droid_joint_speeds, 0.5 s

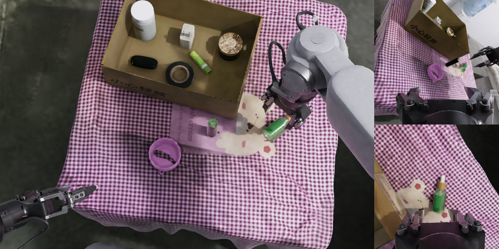R joints -5 61 -48 66 152 -23 71, 513 -148 77, -4 6 -100, -51 -86 -4, 49. L joints 39 -6 62 -118 -107 -18 11, 280 191 164, 58 -58 -58, 0 -71 71, 87. Camera 125 -39 1172, 30 6 -95, 20 -98 0

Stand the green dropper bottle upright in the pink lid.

[-0.03, 0.17, 0.20, -0.50, 0.13, -0.20, 0.11, 0.45, 0.00, 0.00, 0.00, 0.00, 0.00, 0.00, 0.00, 0.00]
